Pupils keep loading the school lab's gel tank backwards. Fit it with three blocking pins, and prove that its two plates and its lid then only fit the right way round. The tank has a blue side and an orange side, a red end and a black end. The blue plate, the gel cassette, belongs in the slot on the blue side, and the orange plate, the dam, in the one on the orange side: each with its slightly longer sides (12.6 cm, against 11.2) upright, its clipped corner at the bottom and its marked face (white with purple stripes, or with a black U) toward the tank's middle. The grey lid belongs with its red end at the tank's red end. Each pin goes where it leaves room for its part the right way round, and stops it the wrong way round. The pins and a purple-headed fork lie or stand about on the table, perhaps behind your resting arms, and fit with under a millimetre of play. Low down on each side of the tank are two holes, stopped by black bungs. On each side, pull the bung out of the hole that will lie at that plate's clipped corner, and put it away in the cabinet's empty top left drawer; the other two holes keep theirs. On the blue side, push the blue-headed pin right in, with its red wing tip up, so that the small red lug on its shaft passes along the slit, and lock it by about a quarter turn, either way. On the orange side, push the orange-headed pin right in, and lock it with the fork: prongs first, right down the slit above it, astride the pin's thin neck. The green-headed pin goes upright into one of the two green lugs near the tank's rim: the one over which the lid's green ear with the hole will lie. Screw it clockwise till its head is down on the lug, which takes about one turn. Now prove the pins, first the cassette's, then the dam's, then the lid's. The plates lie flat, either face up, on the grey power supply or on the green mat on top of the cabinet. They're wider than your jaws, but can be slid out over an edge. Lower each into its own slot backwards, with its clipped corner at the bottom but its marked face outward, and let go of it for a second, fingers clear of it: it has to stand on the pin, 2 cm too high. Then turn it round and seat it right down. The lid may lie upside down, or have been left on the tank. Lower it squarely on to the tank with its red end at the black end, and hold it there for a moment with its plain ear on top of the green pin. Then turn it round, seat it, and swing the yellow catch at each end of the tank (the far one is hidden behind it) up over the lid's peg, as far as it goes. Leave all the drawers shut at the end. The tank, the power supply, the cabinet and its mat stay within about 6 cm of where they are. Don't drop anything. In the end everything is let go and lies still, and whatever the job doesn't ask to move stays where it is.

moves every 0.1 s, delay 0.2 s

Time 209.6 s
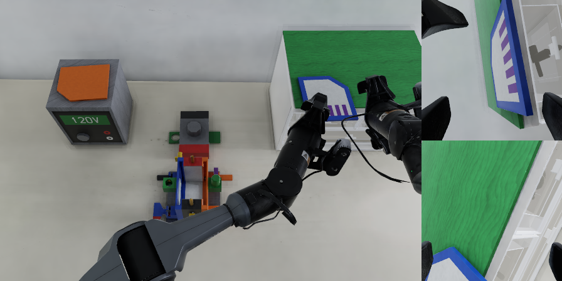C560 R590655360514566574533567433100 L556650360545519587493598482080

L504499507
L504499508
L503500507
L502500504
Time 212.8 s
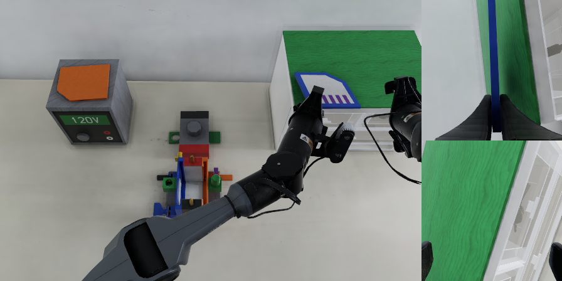C560 R605653357524565572524568431100 L554645362542525588497597474006

R544506489499511500500 L481488492492492491496
R534506492499509500500 L486490493494494493496
R505509492498502503500 L486493492493494492496
R479509492497497506500 L484495491492493492496
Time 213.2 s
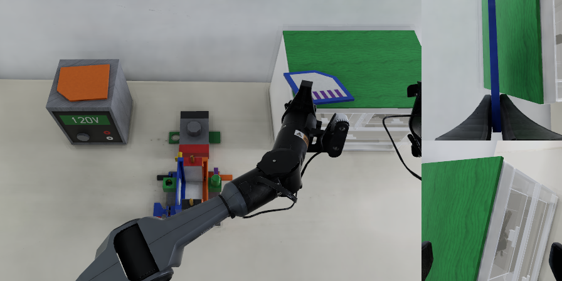C560 R616653353531565569517568428100 L548642361536528589506594467006

R464511489496494508500 L481496490491491490496
R470509491496495507500 L486495492494493493496
R469508490496494507500 L486495492494493492496
R465509488496494508500 L484497491494493492496
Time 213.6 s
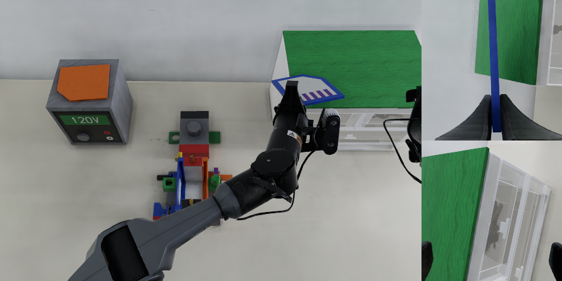C560 R610655351526568568515567427100 L543643359532533589515591461006

R458510486495493509500 L481498490492492491496
R467508489496494507500 L486496492494494493496
R468508488496494507500 L485496492494493492496
R464509487496493508500 L482498492494492492496
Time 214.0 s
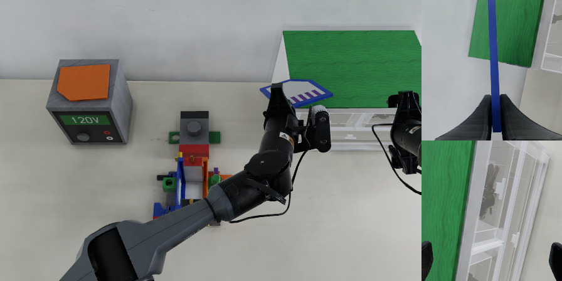C560 R598657348514573567515565426100 L536644357526539588526585455006

R458510485496492510500 L478499492493490491496
R467508488496494508500 L484497494495493493496
R468508487496493508500 L484498493494492492496
R465508485496493508500 L482499492494492492496
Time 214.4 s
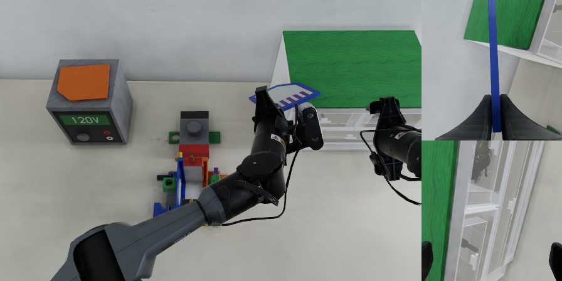C560 R586658344503576565514564425100 L530645354521543588537579452006

R458509483495491510500 L479500491493490491496
R467508487496494508500 L484498493495492493496
R468507486496493508500 L484499493495492492496
R464507485496493508500 L482500492494492492496
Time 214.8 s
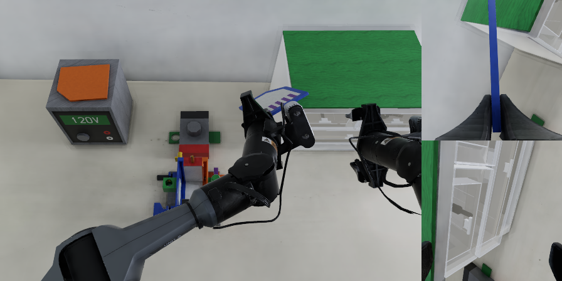C560 R575660341491578562515562423100 L525646351517548586547572450006

R458508482495491510500 L479501491493490491496
R468507486496494508500 L484499493495492493496
R469507485496493508500 L483499493495492493496
R465506483496493509500 L482500492494491492496
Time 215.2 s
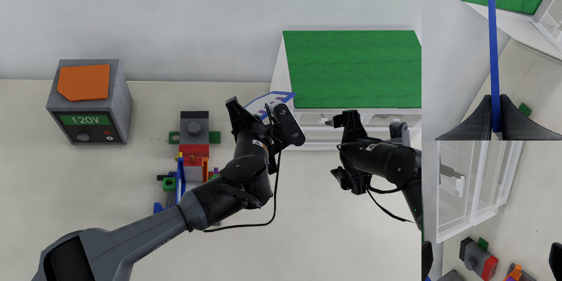C560 R564661337480579558516561422100 L519648348513553584558565450006

R458507481495491510500 L479502491493490491496
R468506485495493508500 L484500493495492493496
R468506484495493508500 L484500493495492493496
R465506482495493509500 L483501491494491493496
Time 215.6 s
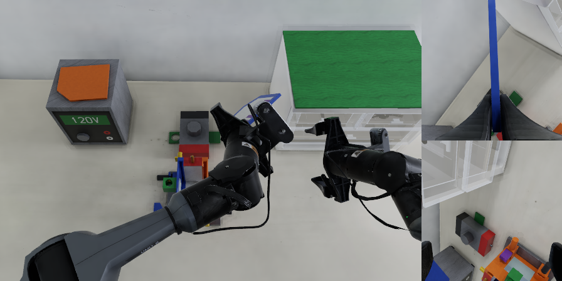C560 R552662332468579553517560422100 L514649345510558581567556452006

R460506479495491510500 L480502490493490492496
R470505484496493508500 L484501493495492494496
R470504484496493507500 L480502490494490492496
R467504482495493508500 L476504487492487490496
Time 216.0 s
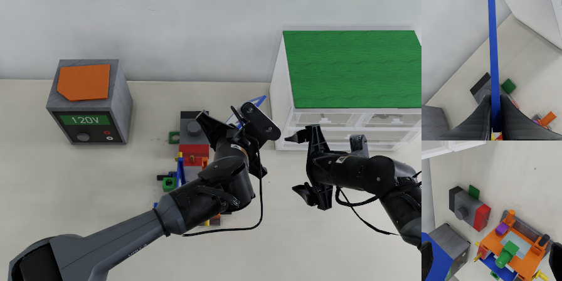C560 R543663328459578548518558421100 L509650342507562578574549454006

R475504485496495506500 L471506484490484487496
R486504491497497504500 L469507482489482486496
R495504495 L469507482489482486496
R498504497 L470508481489482487496
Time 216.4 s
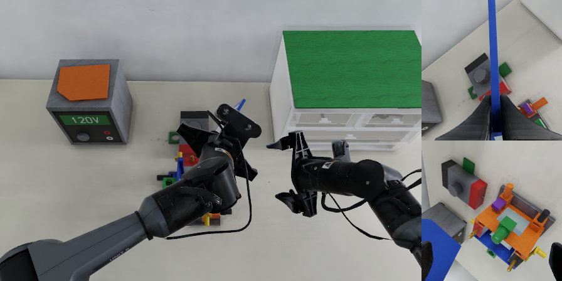C560 R534664324450576542519557420100 L500653337503570572587533464006

R499504497 L471509481489482487496
R499504497 L472510481489482488496
R499503498 L474511481489483488496
R499502499 L477511483490484489496
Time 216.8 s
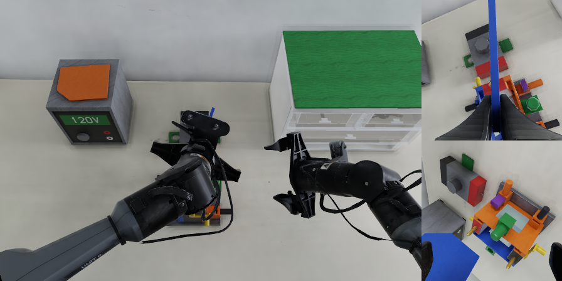C560 R533664324449575542519557420100 L490656330500578562597516480006

L482509486492488492496
L487509489494490494496
L490509492496493496496
L492509494497494496496
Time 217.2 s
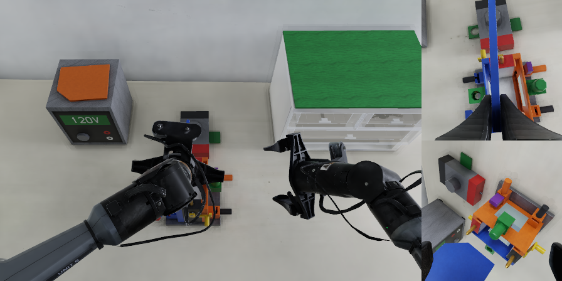C560 R533664323449575541519557420100 L484660324499584554600505495006

L495507495497495497496
L498505497498497497496
L500504499499498497496
L501505500
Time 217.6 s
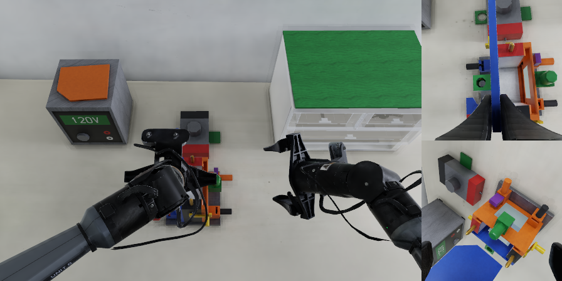C560 R533664323449575541519557420100 L481663322497586551600503501006

L502506501
L503505501
L503502502
L503499502
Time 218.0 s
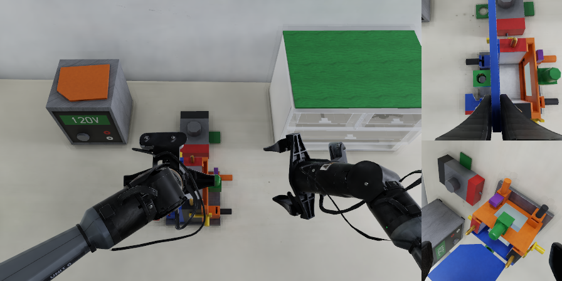C560 R533664323449576541519557420100 L480666321497587549600501503006

L502498502
L502498502
L502497502
L502497502
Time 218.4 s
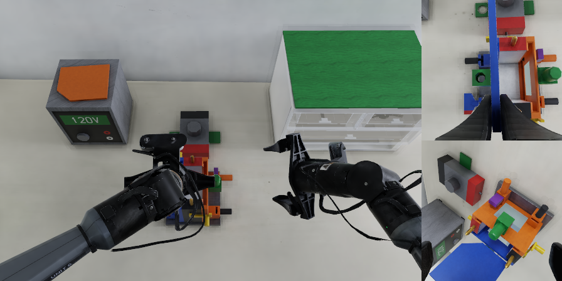C560 R533664323449576541519557420100 L481666321497587549600501503006

L501498502
L501498502
L501498502
L501498501
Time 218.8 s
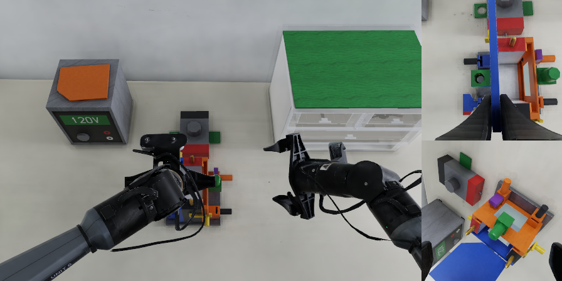C560 R533664323449576541519557420100 L481666321498587550600500503006

L500498501
hold
L502500501502502500496
L504501500503504500496
L504502499503504500496
L502504498501503501496
L501504497
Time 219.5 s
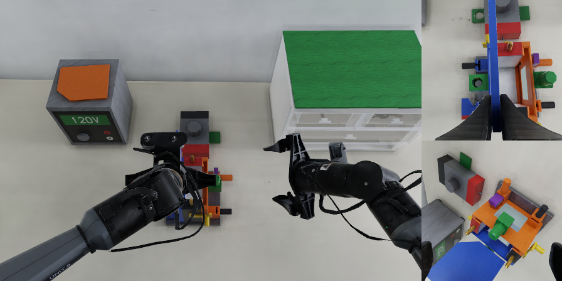C560 R533664323449576541519557420100 L482665322500585552600499501006

L501504497
L501504497
L500504497
L500506497
L500507498
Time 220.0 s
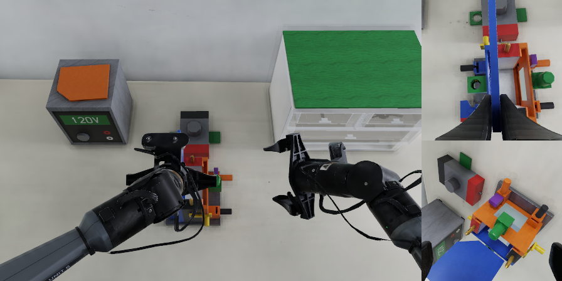C560 R533664323449576541519557420100 L482666322500585553600500500006

L500507499
L501506500
L500507499
L500508497
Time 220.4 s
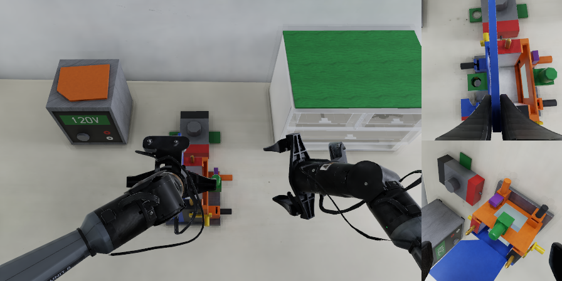C560 R533664323449576541519557420100 L482667322500585552600501499006

L500508496500498499496
L500508496
L500507496
L500506497
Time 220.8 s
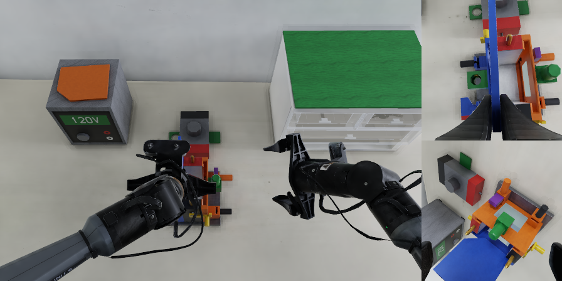C560 R533664323449576541519557420100 L482670321500585552600501499006

L500506498500498499496
L500507499
L500507499
L500509499
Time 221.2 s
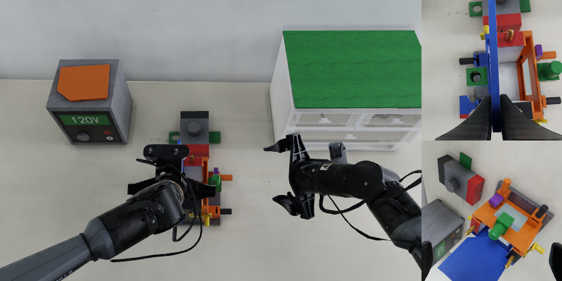C560 R533664323449576541519557420100 L481672320500585553600501500006

L500510499
L500510499
L500510500
L501511500
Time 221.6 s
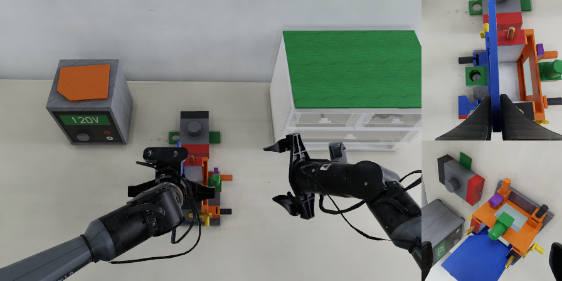C560 R533664323449576541519557420100 L481674320500585553600500500006

L501511500
L501513500499498500496
L500515501
L500514502
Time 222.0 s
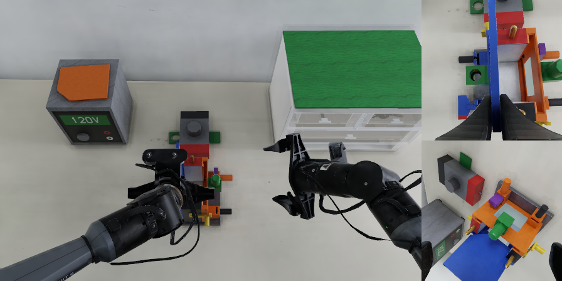C560 R533664323449576541519557420100 L481675320500585553600500501006

L500512502
L500512502
L500511503
L500512503
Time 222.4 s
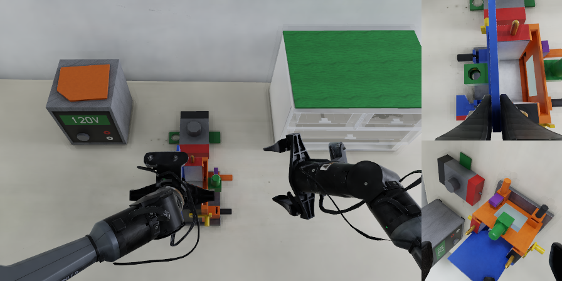C560 R533664323449576541519557420100 L481679320499585553600500502006

L500512503
L500511502
L500511502
L500511502
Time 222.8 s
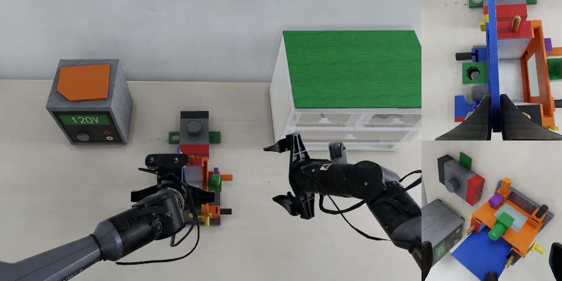C560 R533664323449576541519557420100 L481681320499585553600500501006

L500511502
L500511502
L500511502
L500511502
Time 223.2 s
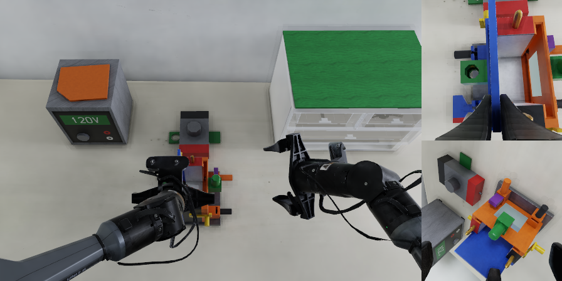C560 R533664323449576541519557420100 L481684321499585553600500501006

L500508502
L500505502
L500504502
L500503502
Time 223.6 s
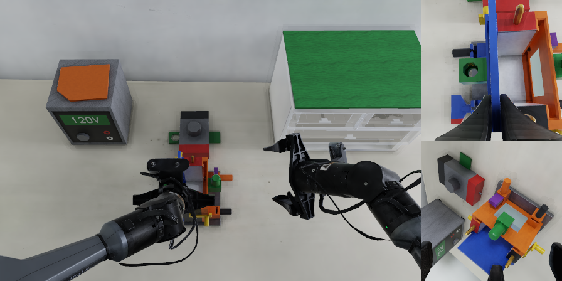C560 R533664323449576541519557420100 L481686321499585553600500502006

L500503502
L500502501
hold
hold
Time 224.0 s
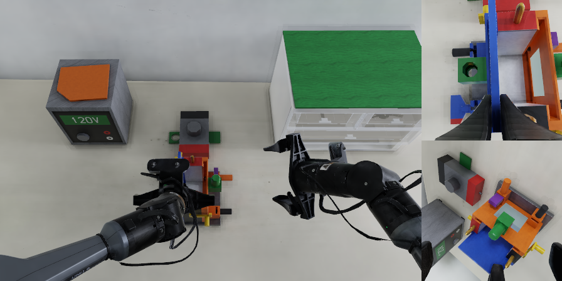C560 R533664323449576541519557420100 L481686321499585552600500502006

hold
hold
L500500500
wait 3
L500500500500500500519
L500500500500500500519
L499500500500500500512
L498500498
L498500498
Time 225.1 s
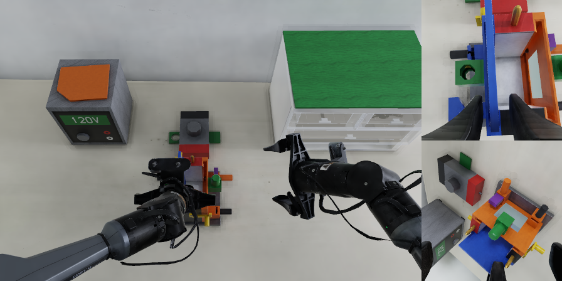C560 R533664323449576541519557420100 L482686321500585553600499501023

L498500498
L498494494
L499488490
L499483487499500500513
L500480486499500500513
L501485491500500500507
L501490495
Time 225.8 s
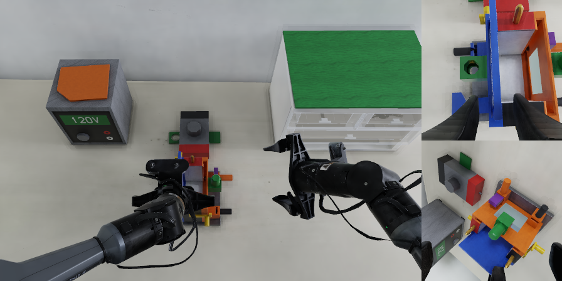C560 R533664323449576541519557420100 L481683318499585553600500502035

L502495497
L502495498
L502495499
L502495499
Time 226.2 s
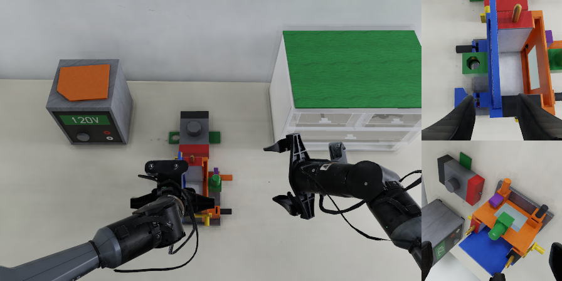C560 R533664323449576541519557420100 L481682317499585553600500502036

L501496499
L501498499
hold
hold
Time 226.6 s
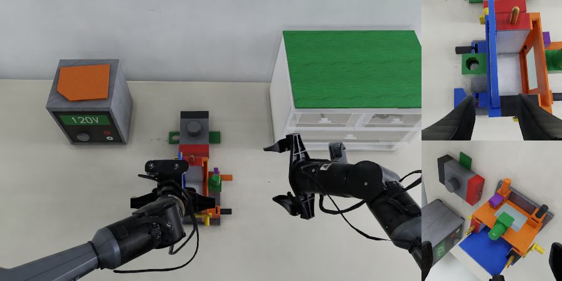C560 R533664323449576541519557420100 L481680317499585553600500502036

hold
L499505503500500500487
L499508506500500500487
L499511508500500500494
L499511507
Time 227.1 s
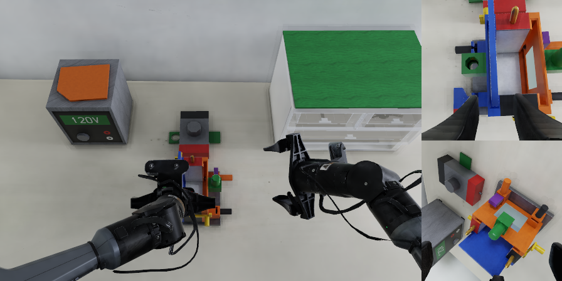C560 R533664323449576541519557420100 L482681317499585553600499502024

L499512506
L498513506
L498514506
L498514507
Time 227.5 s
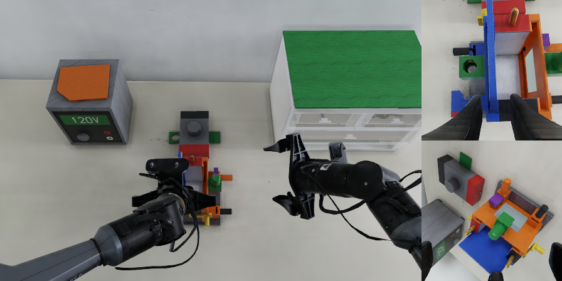C560 R533664323449576541519557420100 L482682319500585553600499502024

L498513506
L498511504
L497508502
L497507502
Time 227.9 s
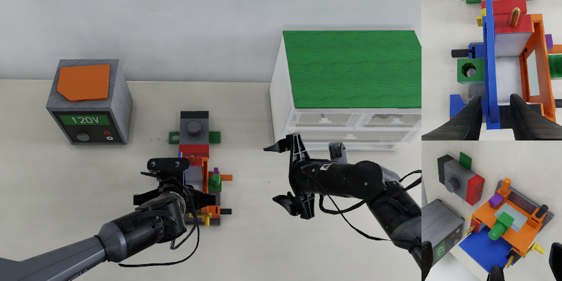C560 R533664323449576541519557420100 L482684320500585553600499502024

L497507502
L498507502
L498506501
L499503500
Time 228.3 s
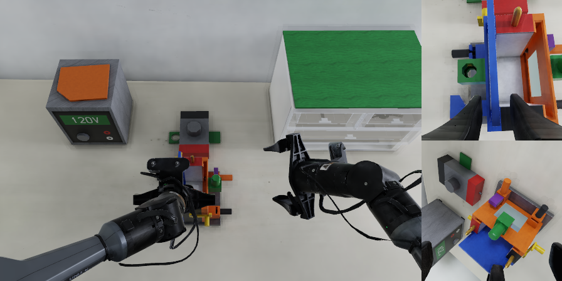C560 R533664323449576541519557420100 L481685321500585553600499502024

hold
L500500500500500500476
L500500500500500500476
L500500500500500500491
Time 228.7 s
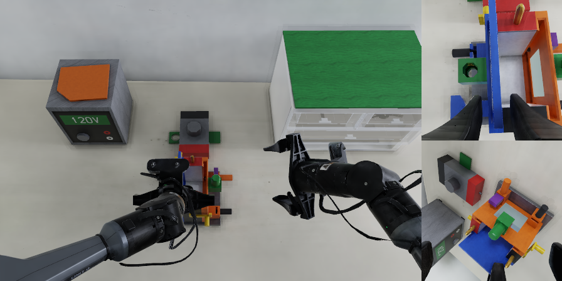C560 R533664323449576541519556420100 L481686321499585553600500502017

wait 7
L501495499
L501490498501501500496
L501485498502500501496
L501479498
R500498496504495496494 L501472498
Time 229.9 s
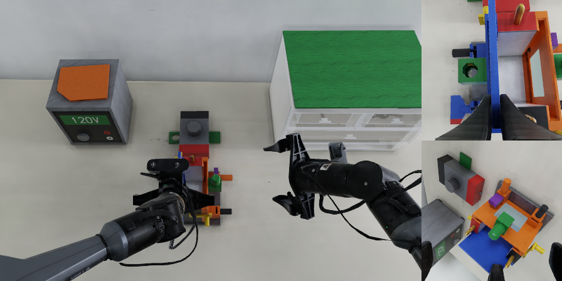C560 R533664323449576541519556420100 L481686321499585553600500502006

R500496493509489493494 L501467499
R501493491513485490491 L500466499
R500491489515482488493 L500465498
R499491489516481488490 L500465498
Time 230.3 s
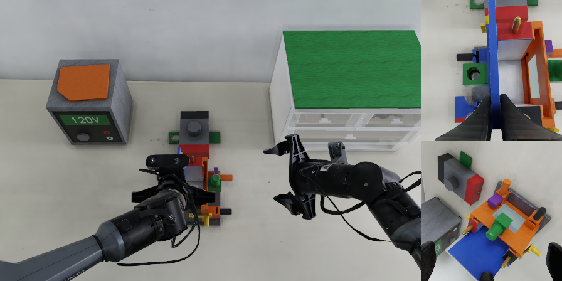C560 R533664322450576542528560425092 L481679321498584554600501502006

R500491488516481488493 L500465498
R500492488515481488491 L501464499501503499496
R500493488515482488493 L501463499501504499496
R500494487515481487490 L503465499501512499496
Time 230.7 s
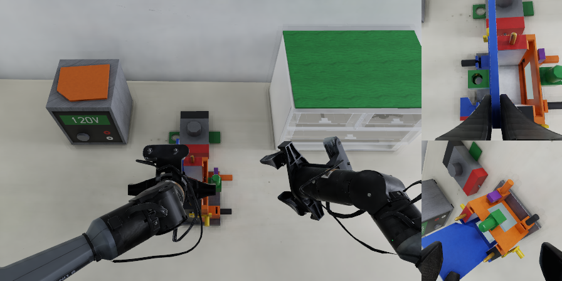C560 R533661320450575543547565440081 L481671321498584554600501502006

R501495487515481487493 L505468498501518500496
R501494488515481487491 L507474498502523500496
R501494488515482487493 L509477497502525500496
R501494488515482488490 L512479498503526499496
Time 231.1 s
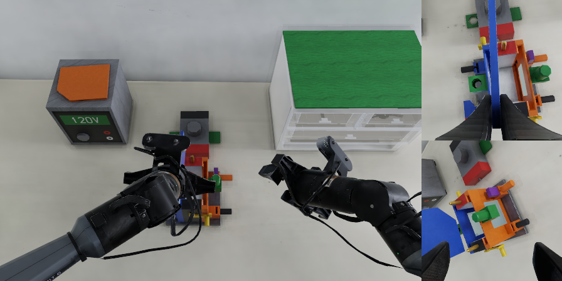C560 R533660316451575544567565465068 L482662321505585553599503486006

R502495488515482488493 L514480498504526498496
R502495488515481487491 L515481498505526497496
R501494488515481487493 L516481497505526497496
R501494488516481487490 L516483496505526498496
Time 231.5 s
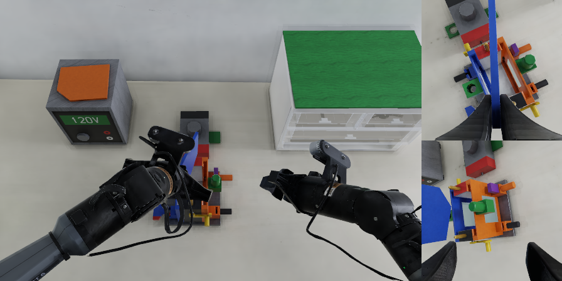C560 R533658313451575545579560486057 L484660320516585550592505462006

R502495488516481488493 L516484495506526498496
R502495488515481488491 L516484495506526497496
R502494488515482488493 L516485495507525497496
R501494488515482487490 L517487493507525497496
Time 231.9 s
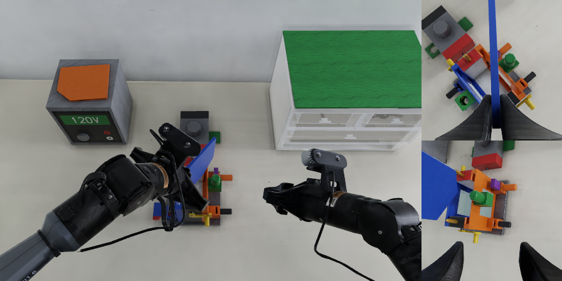C560 R533656310451574547587548515044 L488657319531584545576507435006

R502494488516482487493 L517489493507525497496
R502495489516481487495 L517492493507525497496
R502495489515481488500 L517494493508525497496
R502495488515481488500 L518497493508525497496
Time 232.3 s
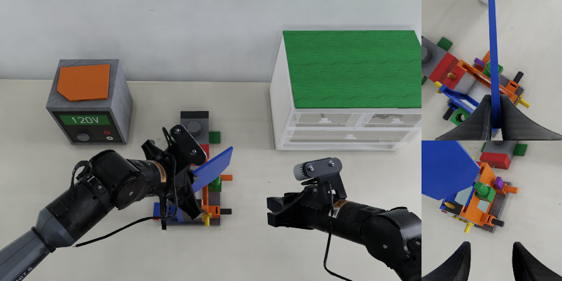C560 R532655306452573548587534536034 L491657317542582539558509419006

R502495488515482488500 L519500493508525497496
R502495488515482488500 L520502493508525497496
R502495489515482488500 L520503494508524497496
R502495489516482488500 L520503494508524496496
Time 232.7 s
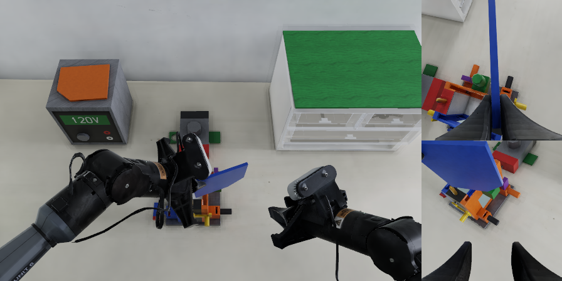C560 R532653303451572548579515559033 L497659315553579530529515406006

R502495489516482488500 L520504493507524496496
R502496490516482488500 L520505493508524495496
R502497490515482488500 L520505492508523495496
R501498491514483489500 L518505491507522495496
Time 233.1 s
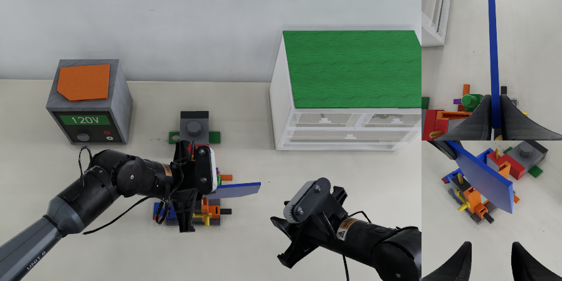C560 R532652299450571549568497573033 L501662313561577521506521402006

R501498493513485490500 L516504492506519496496
R501498494511487492500 L514503493505516496496
R501498497508492495500 L510500494503510496496
R499500498506494496500 L508499494502509496496
